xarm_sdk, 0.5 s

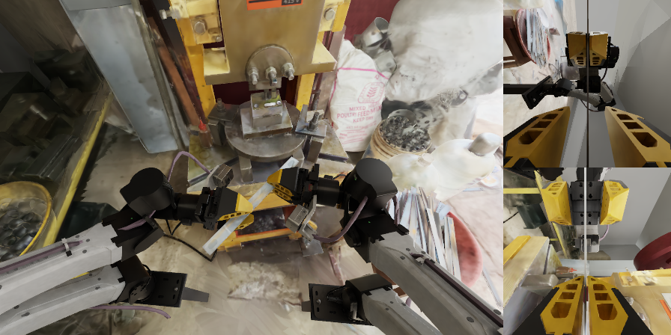R 205 -59 961, 17 99 0, 0 0 100, 3. L 130 -10 961, -3 -100 -1, 0 -1 100, 46. Camera -26 -48 1353, 56 8 -82, 8 -100 -4
right.set_servo_cartesian([204.7, -59.0, 961.0, 89.9, -0.2, 170.2])
right.set_gripper_position(24)
left.set_servo_cartesian([129.6, -9.8, 960.8, 90.8, 0.1, -1.9])
left.set_gripper_position(416)

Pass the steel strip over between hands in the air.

right.set_servo_cartesian([204.8, -59.0, 961.1, 89.9, -0.1, 170.1])
right.set_gripper_position(0)
left.set_servo_cartesian([129.8, -10.0, 962.1, 90.6, 0.0, -1.9])
left.set_gripper_position(16)
